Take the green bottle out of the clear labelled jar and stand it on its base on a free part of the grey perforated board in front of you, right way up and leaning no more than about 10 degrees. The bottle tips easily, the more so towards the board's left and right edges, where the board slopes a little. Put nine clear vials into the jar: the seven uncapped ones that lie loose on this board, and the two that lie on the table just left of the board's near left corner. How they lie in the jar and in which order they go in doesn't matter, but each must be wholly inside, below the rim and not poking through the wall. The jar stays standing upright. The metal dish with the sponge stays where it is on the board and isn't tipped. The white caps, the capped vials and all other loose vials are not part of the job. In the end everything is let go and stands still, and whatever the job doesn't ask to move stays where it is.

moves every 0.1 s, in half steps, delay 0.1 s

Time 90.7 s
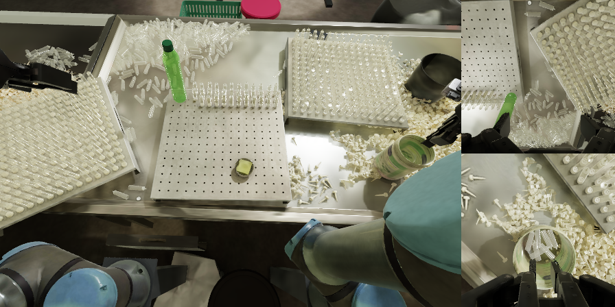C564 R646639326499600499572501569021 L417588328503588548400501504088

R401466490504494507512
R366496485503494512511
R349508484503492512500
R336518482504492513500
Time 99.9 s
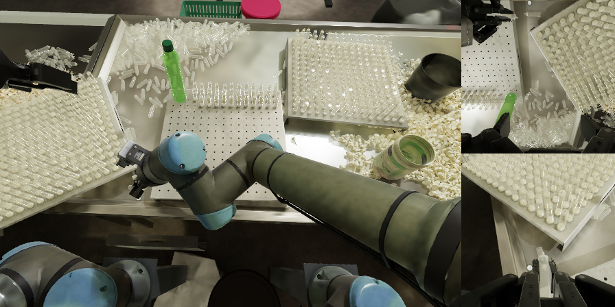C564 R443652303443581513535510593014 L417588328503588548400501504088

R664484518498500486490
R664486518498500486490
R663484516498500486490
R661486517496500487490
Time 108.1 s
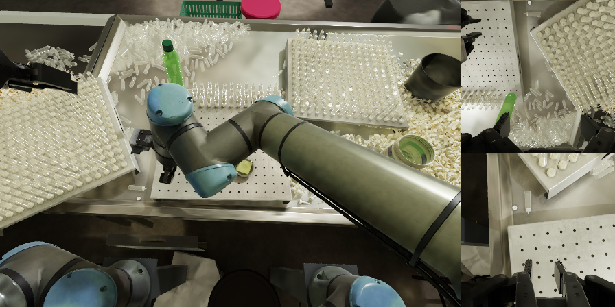C564 R459652309477597502514501599030 L417588328503588548400501504088

R363530486502494506500
R382540489501496504500
R418564491501496504500
R439580493
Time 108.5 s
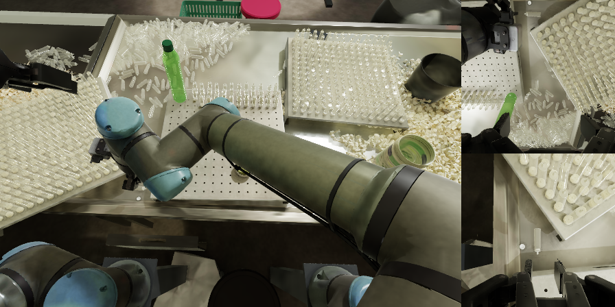C564 R435658307474596503511500599030 L417588328503588548400501504088

R472584498
R487578498
R499556498
R501542498
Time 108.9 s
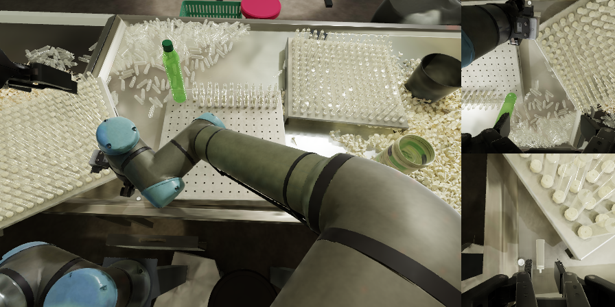C564 R429672306473596503510500599030 L417588328503588548400501504088

R499518498
R499508498
hold
hold
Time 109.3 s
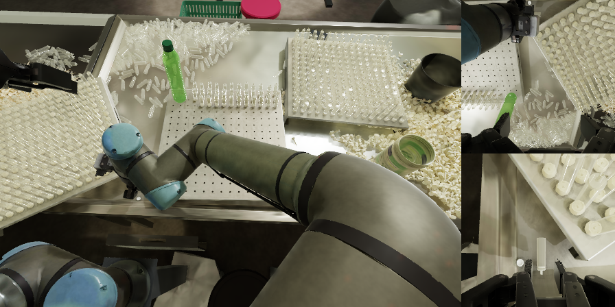C564 R429676306473596503510500599030 L417588328503588548400501504088

hold
R498512499
R496522499
R494538500
R494548500
R496544499
R496536499
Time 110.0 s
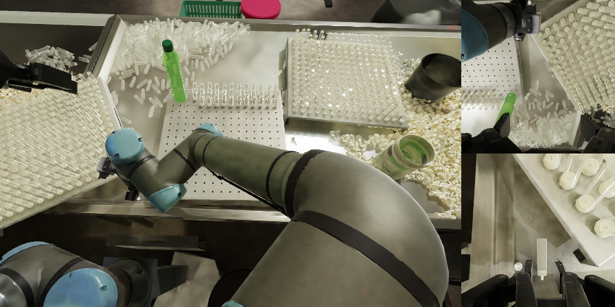C564 R428682306473596503510500599030 L417588328503588548400501504088

R499524498
R499522498
R499512498
R500508500
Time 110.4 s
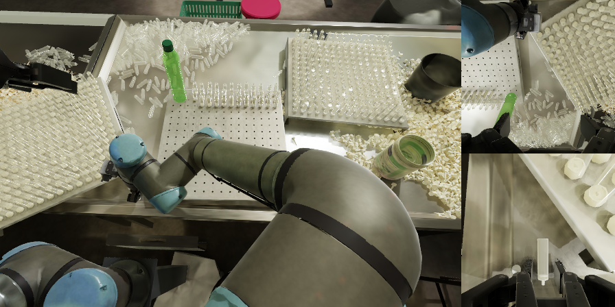C564 R427686306473596503510500599030 L417588328503588548400501504088

R500504500500500500470
R500502500500500500470
R500502500500500500472
R502502499500500500487
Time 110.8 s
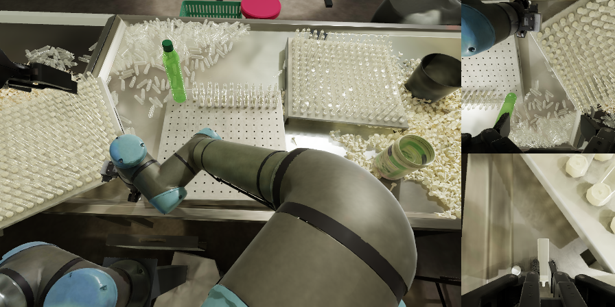C564 R427687306473596503510500599013 L417588328503588548400501504088

R502502499500500500487
R502502499500500500487
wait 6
R502488499
R504476499
R506452500
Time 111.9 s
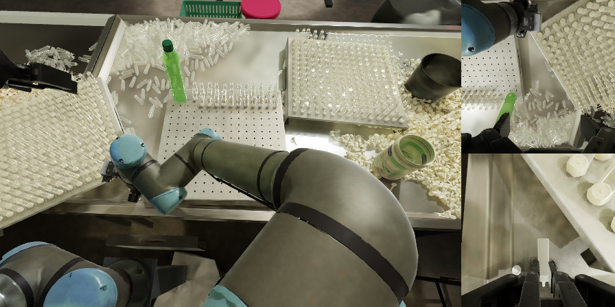C564 R427687306473596503510500599013 L417588328503588548400501504088

R505434503
R505430503
R505438503
R502456501
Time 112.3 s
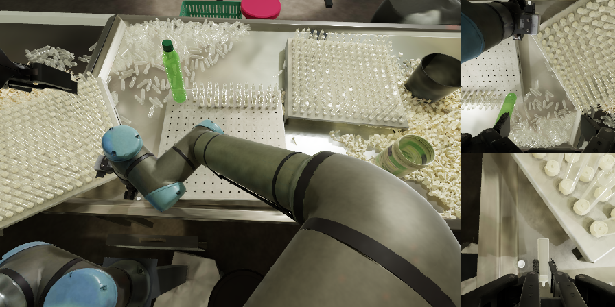C564 R429677306473596502510500599013 L417588328503588548400501504088

R501466502
R499482502
R501490502
R499496502
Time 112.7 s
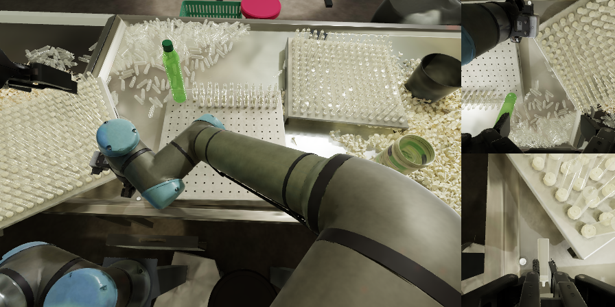C564 R429671306473596502510500599013 L417588328503588548400501504088

R499496502
R498496501
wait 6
R504484501
R509470502
R526440503
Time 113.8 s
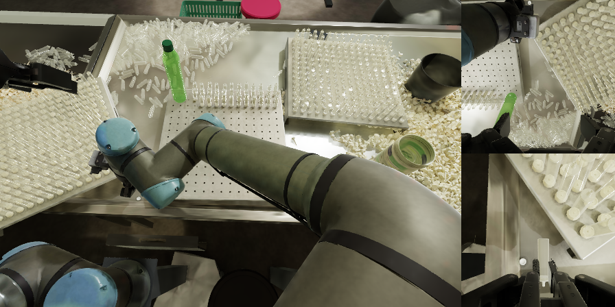C564 R429670306473596503510500599013 L417588328503588548400501504088

R542426507
R576424509501500498490
R599442510501500496490
R633462513500500494490
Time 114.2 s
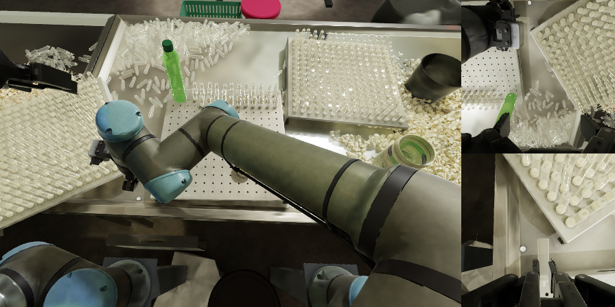C564 R438657307473596503510500600013 L417588328503588548400501504088

R650476514498500494490
R665484514498500494490
R665484514498500494490
R663484516500500494490
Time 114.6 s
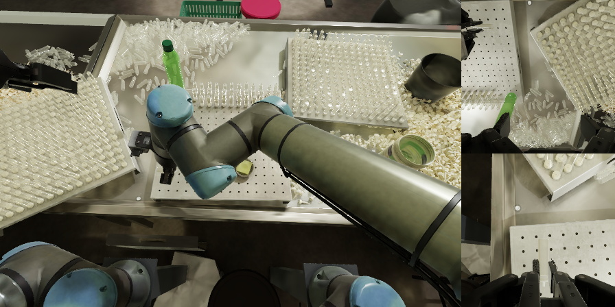C564 R465652309477597502510500600013 L417588328503588548400501504088

R663484516500500494490
R665484516500500494490
R665484514498500492490
R665486514498500492490
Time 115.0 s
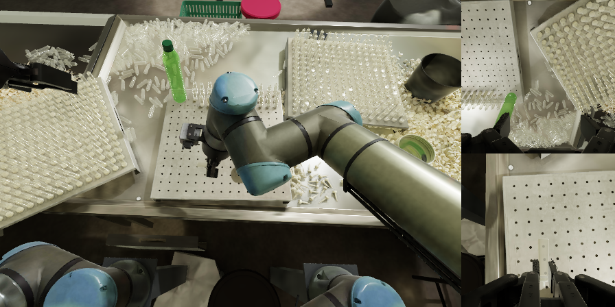C564 R491649312480598502510500600013 L417588328503588548400501504088

R663486515498500494490
R665486516500500494490
R665484514500500494490
R665484514500500494490
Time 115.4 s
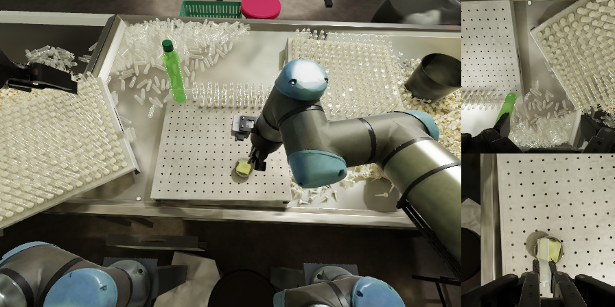C564 R524645315484599502510500600013 L417588328503588548400501504088

R665484514498500494490
R665486514498500494490
R663486515498500492490
R663482515500500494490
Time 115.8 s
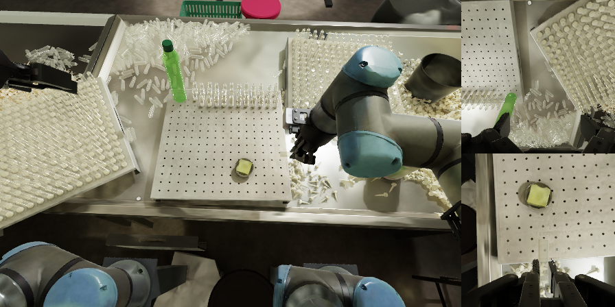C564 R554642317488599501510500600013 L417588328503588548400501504088

R663482516498500494490
R665482514498500494490
R665484516498500494490
R665484514500500494490
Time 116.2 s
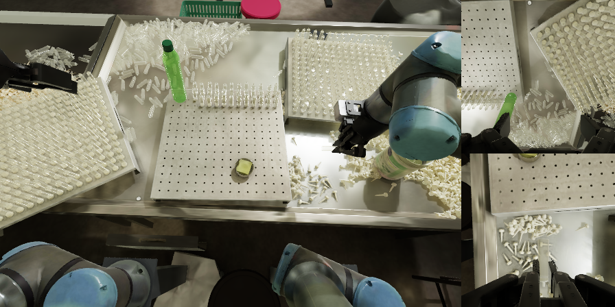C564 R583639320491600501510500600013 L417588328503588548400501504088

R665484516500500494490
R665484514498500494490
R665484516498500494490
R658484514498500494490
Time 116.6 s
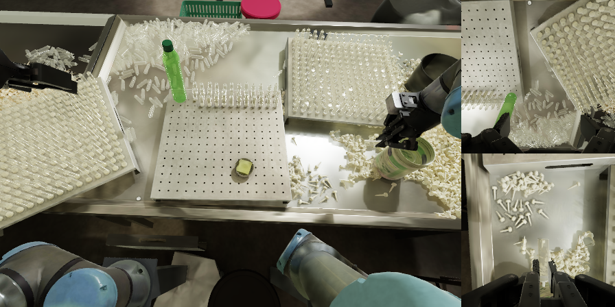C564 R613636323495600501510500600013 L417588328503588548400501504088

R652486514498500494490
R633500511498500494490
R615514510
R581546507
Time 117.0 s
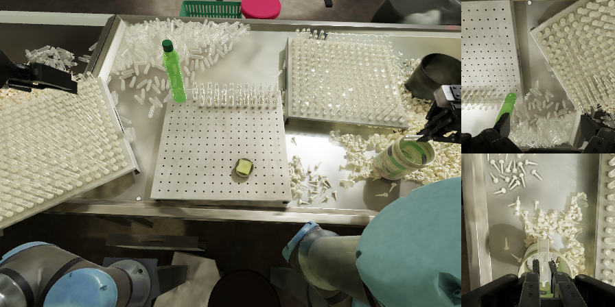C564 R638634325499600500510500600013 L417588328503588548400501504088

R564568504499500498490
R532594501
R516604499
R502596499
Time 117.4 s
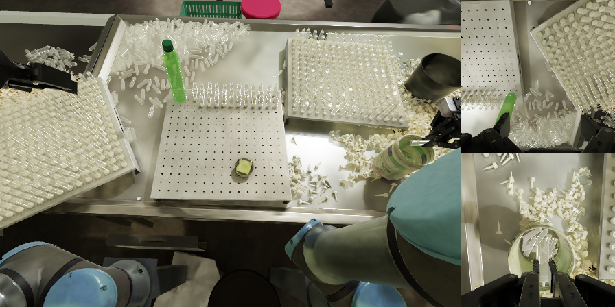C564 R649646327500600500510500600013 L417588328503588548400501504088

R501584498
R501566498
R501562498
R501548498
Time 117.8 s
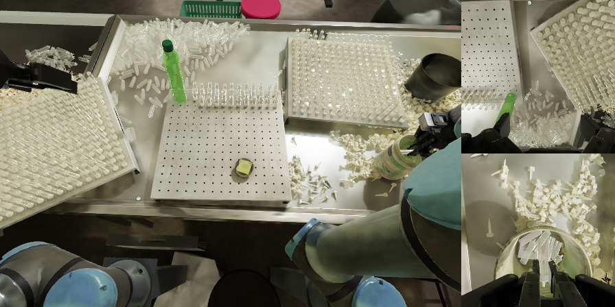C564 R649660327500600500510500600013 L417588328503588548400501504088

R499540498
R499522498
R499512498
R499504498
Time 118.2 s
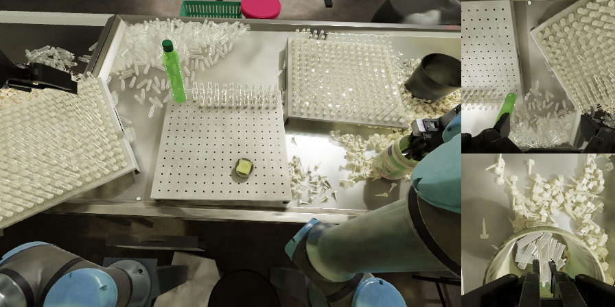C564 R649666327500600500510500600013 L417588328503588548400501504088

R499504498
hold
hold
hold
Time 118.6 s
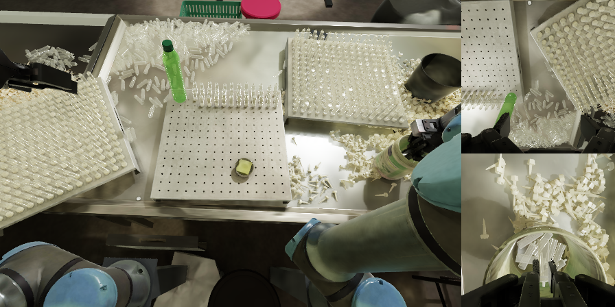C564 R649666326500600500510500600013 L417588328503588548400501504088

hold
R500500500500500500514
R500500500500500500507
R500500500500500500507
hold
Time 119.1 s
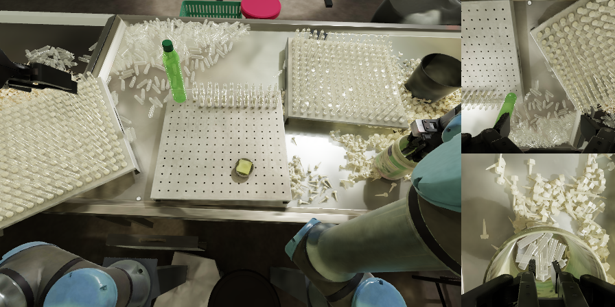C564 R649666326500600500510500600021 L417588328503588548400501504088

R500486500
R500474500
R500444500
R502426499
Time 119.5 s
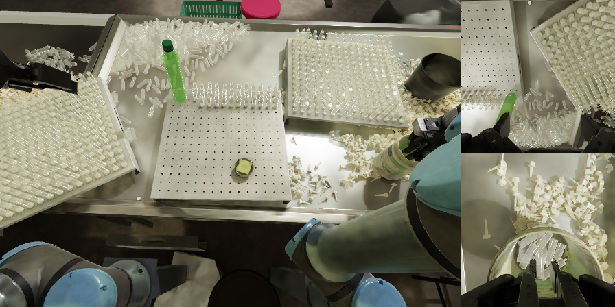C564 R649663326499600499510501600020 L417588328503588548400501504088

R502406499
R502402499
R502400501501500498540
R502404501501500498540
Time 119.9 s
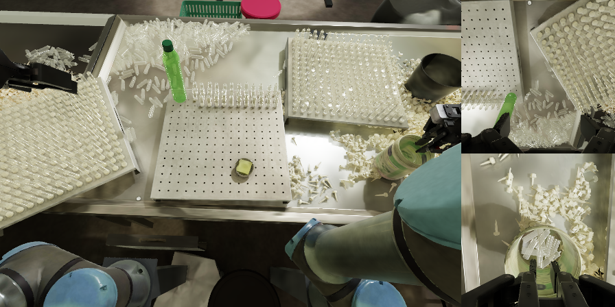C564 R649648326500600499510501600021 L417588328503588548400501504088

R500418500502500499540
R498432501500500500534
R498454501500500500521
R501466502500500500507
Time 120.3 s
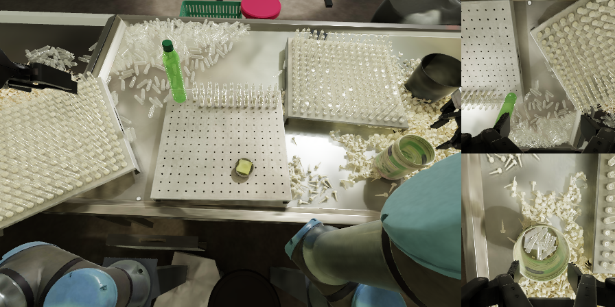C564 R649634326500600500510500600066 L417588328503588548400501504088

R500482500
R501490502
hold
hold
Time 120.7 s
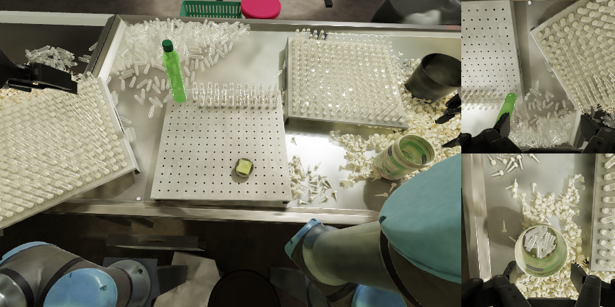C564 R649631326500600500510501600070 L417588328503588548400501504088

hold
hold
hold
hold
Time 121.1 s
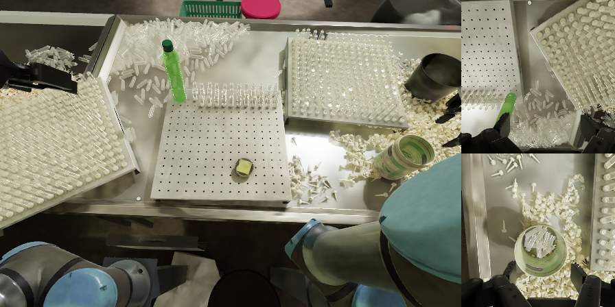C564 R649631326500600500510500600070 L417588328503588548400501504088

hold
hold
hold
hold
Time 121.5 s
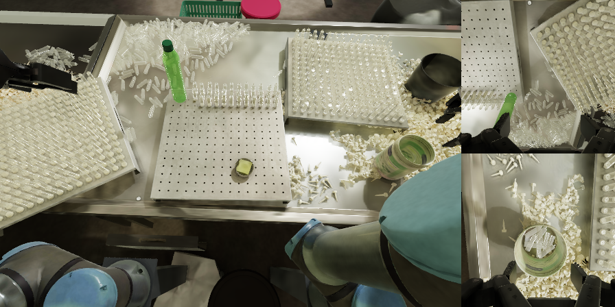C564 R649631326500600500510500600070 L417588328503588548400501504088

hold
hold
hold
hold
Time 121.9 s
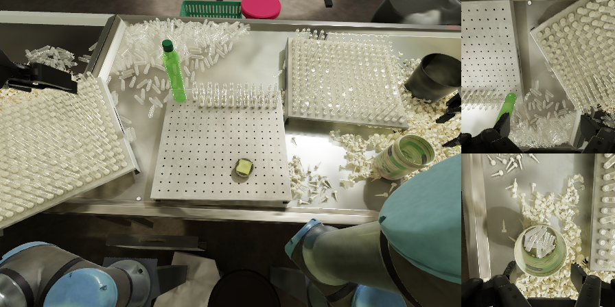C564 R649631326500600500510500600070 L417588328503588548400501504088

done
